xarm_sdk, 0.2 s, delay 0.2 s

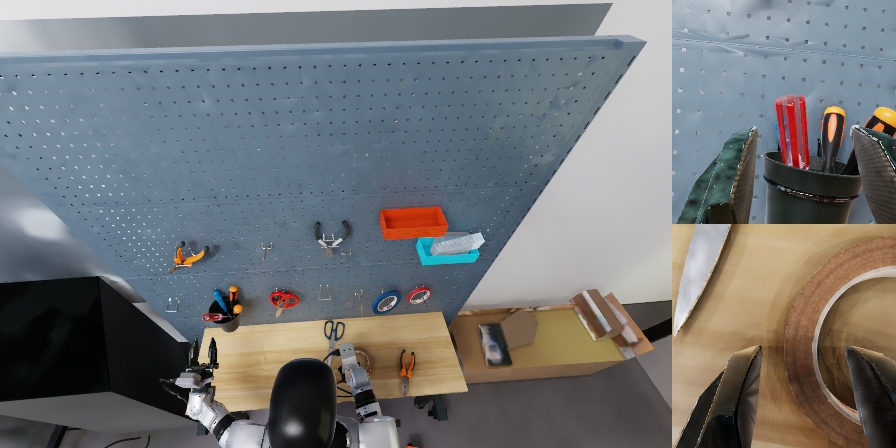R 245 -92 24, 42 10 -90, 23 -97 1, 44. L 248 333 289, 88 0 48, -3 -100 6, 45. Camera -47 -51 1145, 66 -1 -75, -2 -100 -1
right.set_servo_cartesian([244.8, -92.4, 23.9, 179.6, -25.8, 13.7])
right.set_gripper_position(460)
left.set_servo_cartesian([247.8, 332.6, 288.8, 7.3, -61.1, 172.0])
left.set_gripper_position(468)

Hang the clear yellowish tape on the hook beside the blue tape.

right.set_servo_cartesian([247.9, -90.9, 16.1, 180.2, -25.5, 13.4])
right.set_gripper_position(0)
left.set_servo_cartesian([247.9, 332.5, 288.8, 7.3, -61.1, 171.9])
left.set_gripper_position(479)
